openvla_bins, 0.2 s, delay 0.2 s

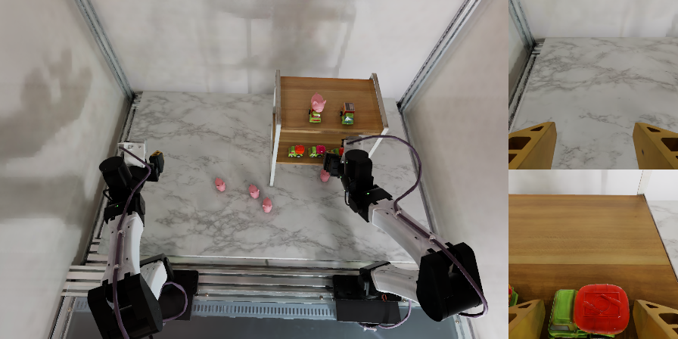R 276 -47 943, 2 -55 84, 100 3 0, 59. L -321 -48 894, 4 -64 76, 100 5 -1, 49. Camera 978, 2 -48 -88

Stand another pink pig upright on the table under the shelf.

131 151 107 124 132 132 164 128 128 128 128 128 128 138
